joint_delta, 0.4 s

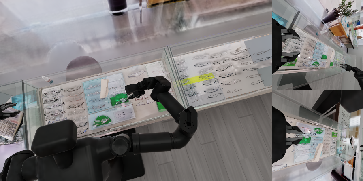R joints 85 -79 -63 -118 -27 -3 65, 279 -320 91, -5 61 -79, 99 11 3, 15. L joints 24 62 32 -109 22 23 -81, 366 402 147, 24 -67 -70, -94 -34 0, 49. Camera 42 -313 1155, 24 -5 -97, -25 -97 -1

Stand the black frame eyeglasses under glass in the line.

R504496508548501458511501 L500500500500500500500501
